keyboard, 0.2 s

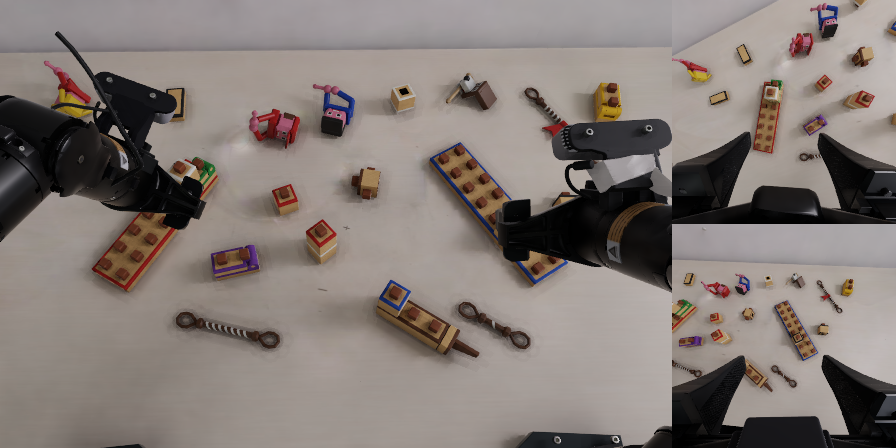R 222 449 249, -7 80 59, 100 1 9, 100. L -211 506 315, 2 92 40, 92 13 -36, 89. Camera 698, 0 88 47, 100 0 0

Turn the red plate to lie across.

R> a2 s2 L> a18 f40 w26 k6 e3
